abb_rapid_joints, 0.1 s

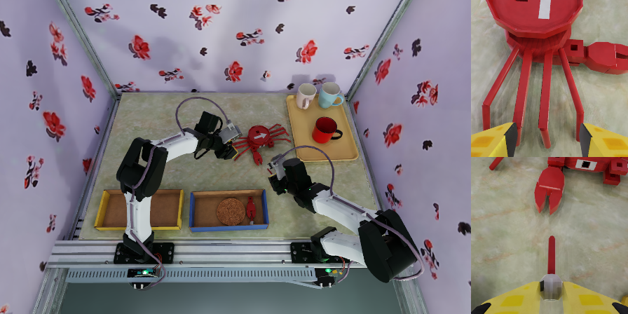R joints 28 66 23 -2 1 -4, 267 -163 61, 63 32 -71, 50 -86 6, 16. L joints -29 116 76 -12 26 27, 402 2 60, 27 -65 -71, -91 -41 3, 46. Camera -174 2 949, 51 -1 -86, -1 -100 1
T_ROB_R: MoveAbsJ [28.3,66.1,23.3,-2.4,1.3,-3.7], vmax, fine, tool0;
T_ROB_R: g_MoveTo 15.5;
T_ROB_L: MoveAbsJ [-28.6,115.9,76.0,-12.4,25.9,27.2], vmax, fine, tool0;
T_ROB_L: g_MoveTo 45.7;

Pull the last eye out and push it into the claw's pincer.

T_ROB_R: MoveAbsJ [29.9,66.4,17.9,11.6,3.6,2.7], vmax, fine, tool0;
T_ROB_R: g_MoveTo 10.3;
T_ROB_L: MoveAbsJ [-29.0,116.5,75.2,-10.0,23.6,26.8], vmax, fine, tool0;
T_ROB_L: g_MoveTo 45.8;
